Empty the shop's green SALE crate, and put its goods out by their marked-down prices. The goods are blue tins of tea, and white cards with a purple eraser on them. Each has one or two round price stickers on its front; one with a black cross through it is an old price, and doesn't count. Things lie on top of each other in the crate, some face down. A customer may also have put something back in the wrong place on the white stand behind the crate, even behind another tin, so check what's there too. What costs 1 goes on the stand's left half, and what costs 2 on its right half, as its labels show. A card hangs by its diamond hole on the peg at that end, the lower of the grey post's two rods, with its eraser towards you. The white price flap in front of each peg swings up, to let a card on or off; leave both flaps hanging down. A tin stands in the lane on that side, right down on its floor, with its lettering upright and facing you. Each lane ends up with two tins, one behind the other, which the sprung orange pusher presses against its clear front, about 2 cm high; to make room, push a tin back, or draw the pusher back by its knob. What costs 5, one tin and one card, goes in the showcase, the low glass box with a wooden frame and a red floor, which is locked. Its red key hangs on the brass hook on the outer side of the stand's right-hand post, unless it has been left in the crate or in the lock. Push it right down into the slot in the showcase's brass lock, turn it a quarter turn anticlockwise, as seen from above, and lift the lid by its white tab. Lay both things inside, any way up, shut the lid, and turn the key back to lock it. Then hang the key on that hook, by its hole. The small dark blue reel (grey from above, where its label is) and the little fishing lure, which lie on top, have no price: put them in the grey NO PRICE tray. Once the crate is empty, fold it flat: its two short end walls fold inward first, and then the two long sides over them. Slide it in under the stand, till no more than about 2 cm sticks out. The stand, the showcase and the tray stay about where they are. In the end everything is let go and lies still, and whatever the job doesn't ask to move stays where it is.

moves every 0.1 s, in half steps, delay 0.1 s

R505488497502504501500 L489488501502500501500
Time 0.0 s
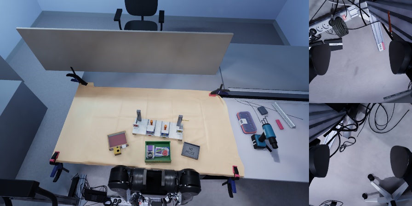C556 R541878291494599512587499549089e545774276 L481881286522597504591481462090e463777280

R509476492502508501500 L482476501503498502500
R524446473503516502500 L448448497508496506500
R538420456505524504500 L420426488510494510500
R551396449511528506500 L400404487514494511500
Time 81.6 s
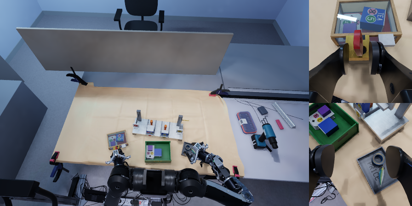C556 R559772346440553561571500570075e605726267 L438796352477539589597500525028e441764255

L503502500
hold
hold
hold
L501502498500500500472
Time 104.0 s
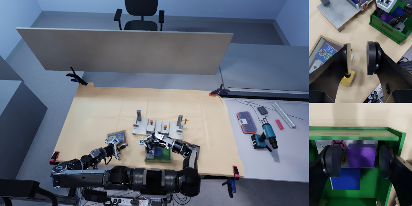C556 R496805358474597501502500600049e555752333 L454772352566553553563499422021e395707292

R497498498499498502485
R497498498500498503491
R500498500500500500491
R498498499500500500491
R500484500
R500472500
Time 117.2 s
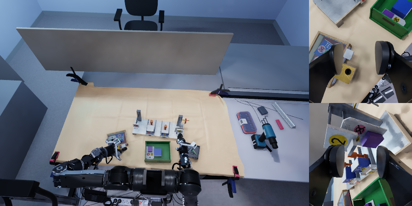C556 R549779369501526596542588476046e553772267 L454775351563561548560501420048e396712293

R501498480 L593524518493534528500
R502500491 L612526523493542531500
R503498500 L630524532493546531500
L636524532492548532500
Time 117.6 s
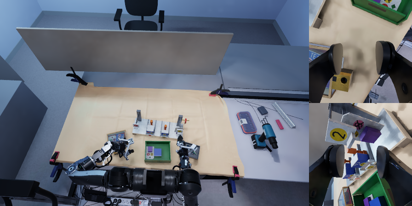C556 R548779365501527596541588475046e552771263 L467785351551583524538504408049e404736303

R502496501 L632524531492546532500
L627522527491546531500
L602520520494536523500
L582514516498528516500e584490580
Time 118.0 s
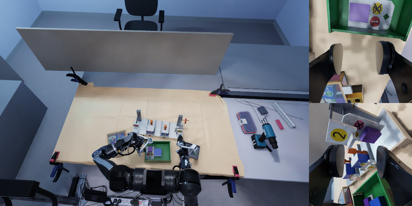C556 R548779365501527596542588475046e552771263 L487793355531595503509501400049e425751326

Re490502500 L548518507498516509500e544482551
Re490502500 L523520510502506504500
L509512507
L504504501
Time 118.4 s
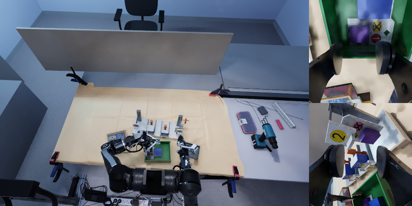C556 R549779365501527596542587475046e552771263 L495797356525597500500499400049e435751335

L506500499
L506500499
L506500499
L503500500
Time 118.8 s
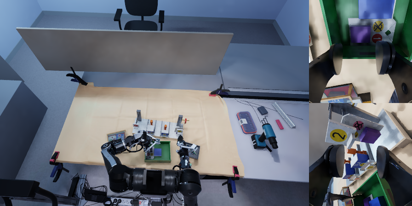C556 R549779365501527596542587475046e552771263 L495797356525597500500500400049e435751335

L503500500
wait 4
L502508497498502499500
L507518495
L509536495
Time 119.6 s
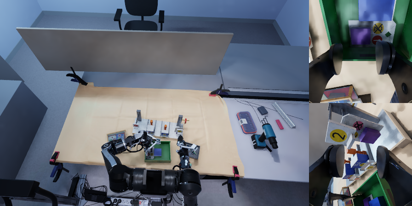C556 R549779365501527596542587475046e552771263 L496798357525597500500500400049e436751335

L511548493497504500500
L509546492
L508540493
L507526495500500500500
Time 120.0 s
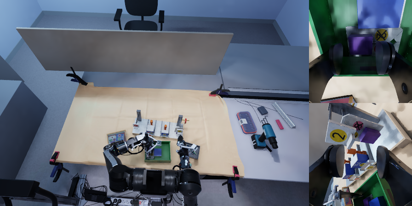C556 R549779365501527596542587475046e552771263 L497806357525597499498500400049e438754333

L504516495
L502508497
Le503510490
Le502510491
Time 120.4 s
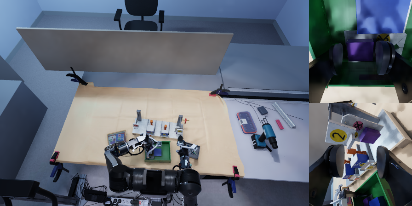C556 R549779365501527596542587475046e552771263 L498809356525597499498500400049e439755332

hold
hold
hold
hold
L500498500500498500479
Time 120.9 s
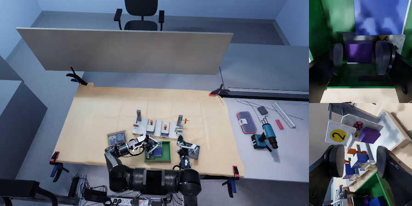C556 R549779365501527596542587475046e552771263 L498809356526597499498500400049e439756332

L498500499500498500479
L500500500500500500489
L500500500500500500492
L500498500500500500492
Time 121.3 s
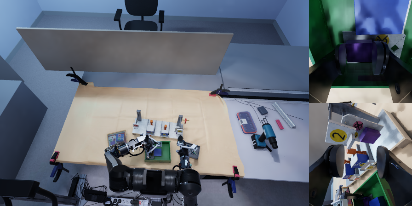C556 R549779365501527596542587475046e552771263 L498809356525597499498499400037e439756332

L500500500500500500492
L500486500
L503472500
L503450502
L504432508
L504420511504494495490
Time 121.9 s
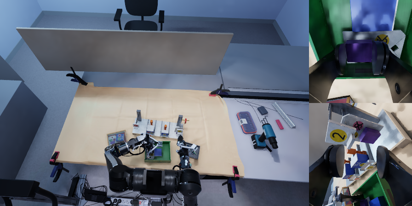C556 R549779365501527596542587475046e552771263 L498803355525597497498498400037e439755333

L500420513503488492490
L489446514504474483490e455462508
L480472515503460474490e437472486
L461488517501446470490
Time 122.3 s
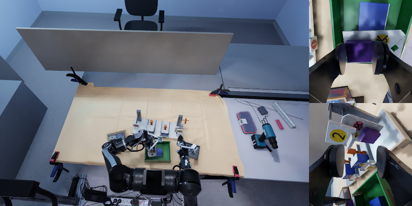C556 R549779365501527596542587475046e552771263 L500791356535594503511498401037e435750334

L458494515499436466490
L454500507496434463490
L455504502496436463490
L455504502496436463490
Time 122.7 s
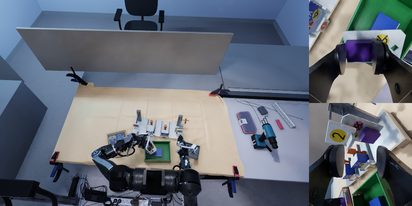C556 R549779365501527596542587475046e552771263 L494788360554581523551490415037e422751323

L457506499495438465490
L457508499493438464490
L458510498494436462490
L460514496494436462490
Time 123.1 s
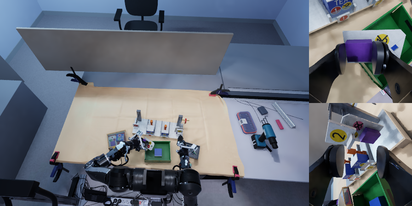C556 R549779365501527596542587475046e552771263 L487786363559564550579470446037e415753307

L465518493493438461490
L467522494494436459490
L471524495494436457490
L472528493492434455490e578558396
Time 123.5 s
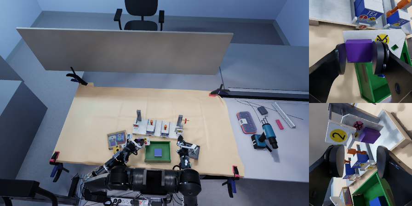C556 R549779365501527596542587475046e552771263 L480787365546548574583447483037e418759291

L470530496492432455490e604562396
L473530496495430452490
L474530497496430451490
L476526501497432452490e647536441
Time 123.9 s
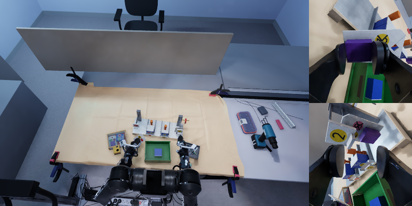C556 R549779365501527596542587475046e552771263 L472791366519539590562424520037e435769275

L478522503496434453490e656528458
L486518504497446462490
L495512506500462472490
L501504518501480483490
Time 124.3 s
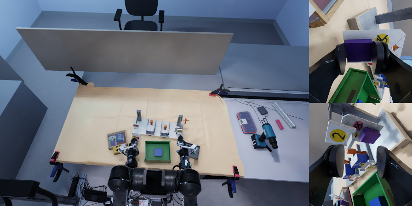C556 R549779365501527596542587475046e552771263 L467795367493539592528413540037e458774268

L502498530501492493490
L503494525e521506522
L502494514e518502509
L502496504
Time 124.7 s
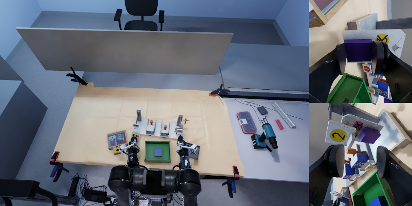C556 R549779365501527596542587475046e552771263 L467796370489540591521411542037e464775270

L500498503
L499496504
L500496503
L500498503
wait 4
L497498513
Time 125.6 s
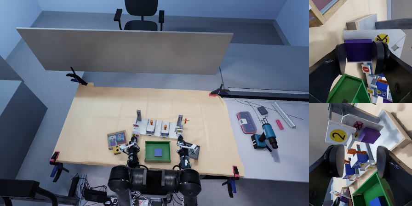C556 R549779365501527596542587475046e552771263 L467796371489540591520411541037e465775271

L496496527501500498490
L498494547
L502494558
L504484547
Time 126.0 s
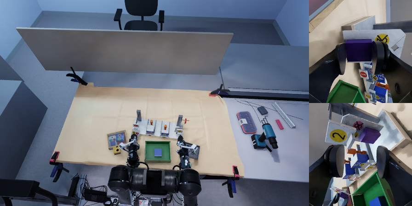C556 R549779365501527596542587475046e552771263 L467796377489540591520411541037e465776276

L503474528
L502474504e513500503
L499476489e513498487
L495482471
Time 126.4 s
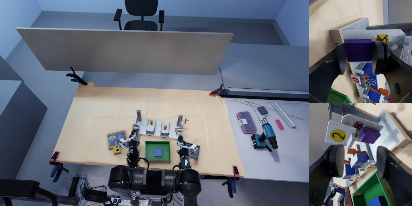C556 R549779365501527596542587475046e552771263 L467791381489539592520411540037e466777280

L495490458
L496484466503500500490
L498480480508500499490
L502480507508500499490
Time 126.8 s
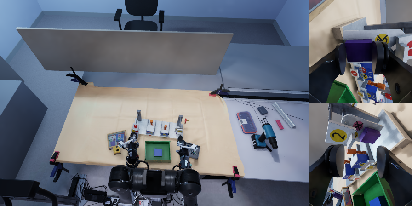C556 R549779365501527596542587475046e552771263 L467788376489538592519410539037e467776276

L507484523508500499490
L508488532507500498490
L508494532
L507498526
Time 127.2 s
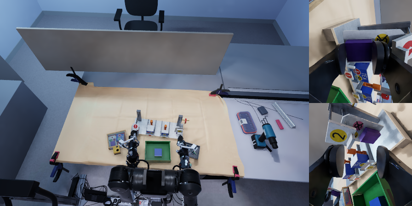C556 R549779365501527596542587475046e552771263 L467786379490534594519408535037e467776278

L504500521
L505502519506500499490
L505502522511500499490
L505506522514500498490
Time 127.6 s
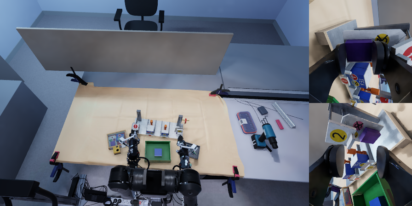C556 R549779365501527596542587475046e552771263 L468786384490531595519407532037e468777282

L505506522515500497490
L503506518515500497490
L503506515515500497490
L501504508507500498490
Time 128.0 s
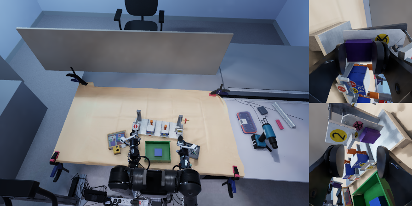C556 R549779365501527596542587475046e552771263 L469787387490520597518404522037e468777283

hold
hold
hold
hold
L500500500500500500514
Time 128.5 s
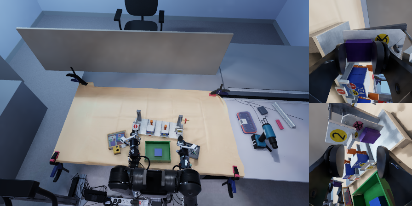C556 R549779365501527596542587475046e552771263 L469788388490519598517404520037e468777284

L500500500500500500511
L500500500500500500506
L502496501
L502496501
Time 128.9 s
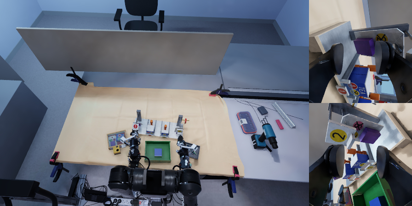C556 R549779365501527596542587475046e552771263 L469788388490520598517404521047e468777284

hold
L503494487
L504490473
L506488441
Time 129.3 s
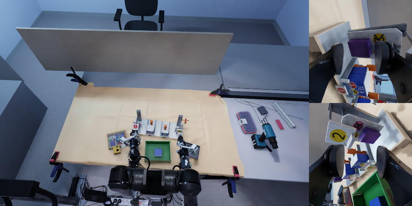C556 R549779365501527596542587475046e552771263 L469787387490518598517403520047e468777282

L510490416
L508480417493506505500
L502470427488514511500e450484434
L492452445488522518500e426488461
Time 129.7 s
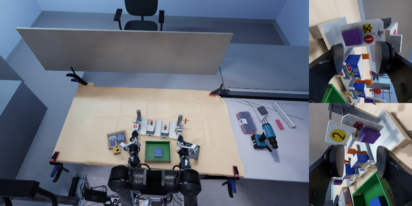C556 R549779365501527596542587475046e552771263 L470780374492517598518403519047e467775271

L487442459490528525500
L486456502492530527500
L486478540490532528500
L486496563494522523500e466512581
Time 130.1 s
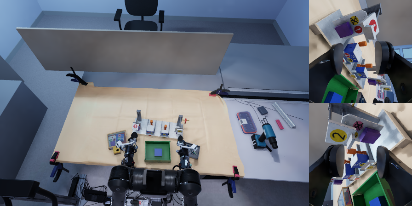C556 R549779365501527596542587475046e552771263 L470771370509525597536409520047e454774270

L488506567500510516500e505514571
L497526549
L502538530
L502544520
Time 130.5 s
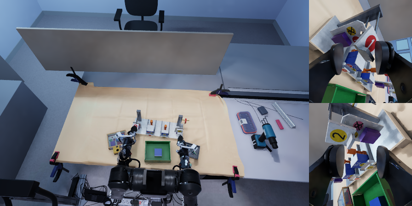C556 R549779365501527596542587475046e552771263 L469773381515525596545412516047e451776282

L500548516493498499500e525504507
L502536514494498501500e524504509
L500526513
L498512499
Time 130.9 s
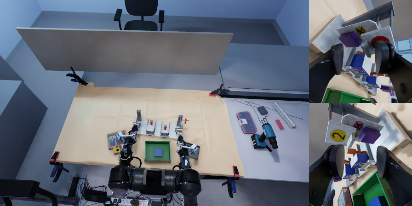C556 R549779365501527596542587475046e552771263 L469779384514526596545412517047e454776283

L497506488
L497506488
L496510492
L497512495
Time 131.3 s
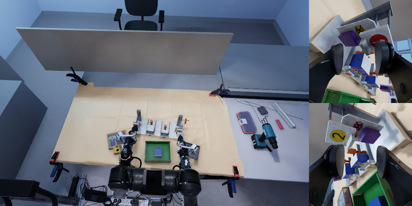C556 R549779365501527596542587475046e552771263 L469778384514525596545412516047e454776283

L495510496
L495510496
L497506498
L498506499
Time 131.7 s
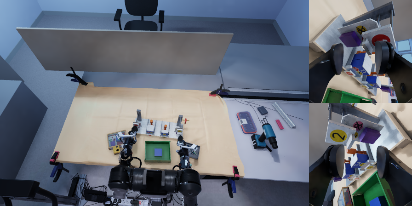C556 R549779365501527596542587475046e552771263 L469779383514526596545412517047e454776283

hold
hold
hold
hold
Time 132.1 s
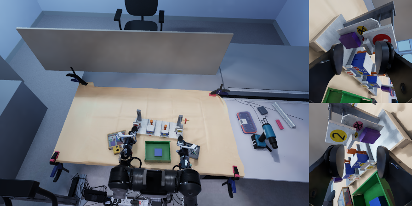C556 R549779365501527596542587475046e552771263 L469779383514526595545412518047e454776282

hold
hold
hold
hold
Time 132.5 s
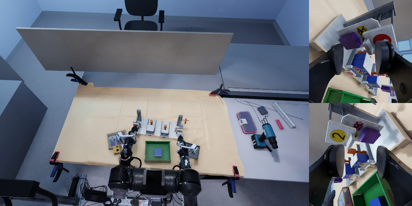C556 R549779365501527596542587475046e552771263 L469779383514526595545413518047e454776282

hold
hold
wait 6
L498494486500500500525
L497492472500500500525
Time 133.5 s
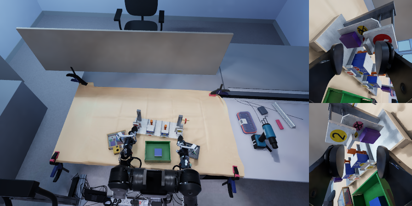C556 R549779365501527596542587475046e552771263 L468779383513527595545413518052e454776282

L508492461500506513513
L519498457500510526500
L542504460504518547500
L558510462504522562500
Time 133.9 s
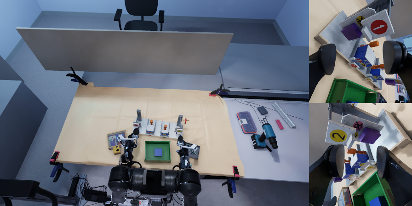C556 R549779365501527596542587475046e552771263 L471778376513528595557419516071e452775277

L573510476507528572500
L579508491507532577500e505506529
L580504518509530576500e525512556
L583502538508526570500
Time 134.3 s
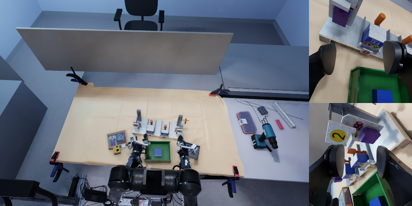C556 R549779365501527596542587475046e552771263 L483782372513533594592461500071e450775279

L572498542508524555500
L553492542510518542500e540506552
L530500536507510523500e543504526
L522510530
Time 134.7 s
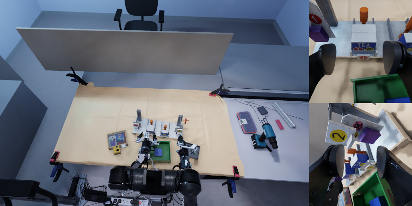C556 R549779365501527596542587475046e552771263 L494783379514534593599498486071e455777291

L507504521
L503496510
L503494502
L503496502
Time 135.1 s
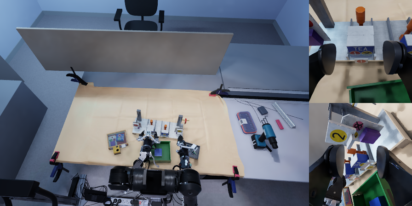C556 R549779365501527596542587475046e552771263 L496785381514535593599499486071e458777292

L502496504
L502496504
L502496501
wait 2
L503504512
L503506525
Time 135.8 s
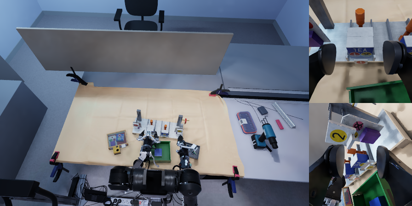C556 R549779365501527596542587475046e552771263 L496785382514534593599499485071e458777293

L505516542
L509524553502500501500
L507528549
L506524541
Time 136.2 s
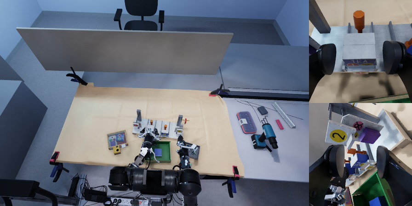C556 R549779365501527596542587475046e552771263 L497789390514534593599500485071e460776298

L503518528
L503514518
L501506508
hold
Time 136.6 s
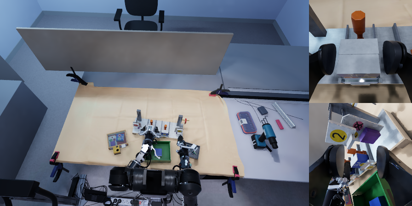C556 R549779365501527596542587475046e552771263 L498793395514534593599500485071e462776302

hold
hold
L500498500500500500474
L500500500500500500474
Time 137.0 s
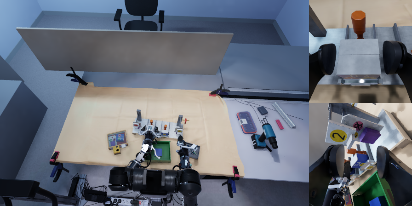C556 R549779365501527596542587475046e552771263 L498793395514534593599500485065e462776302

L500500500500500500486
L500500500500500500494
L500500500500500500494
L500500500500500500494
L501492506500500500504
L503486510
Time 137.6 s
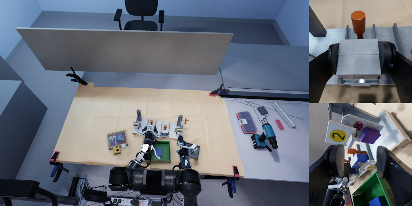C556 R549779365501527596542587475046e552771263 L498793395514534593599500485051e462776302

L501478508
L501472506
L501476506
L499482504
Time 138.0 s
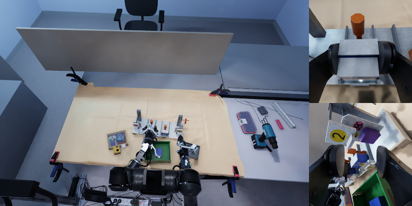C556 R549779365501527596542587475046e552771263 L498791395515537592599499485051e462776303

L499488504
L499490504
L499490504
L499490504
L499490504
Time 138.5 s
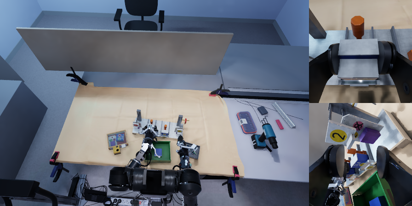C556 R549779365501527596542587475046e552771263 L498790395515536592599499485051e462776304

L500494503
L499496502
hold
hold
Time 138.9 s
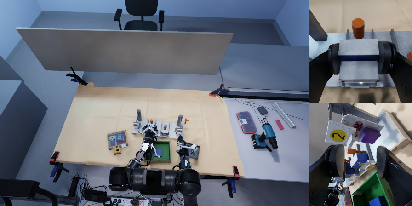C556 R549779365501527596542587475046e552771263 L498789396515535593599499485051e462776304

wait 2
L502482501
L500464503
L500448503
L500442503
L498452493
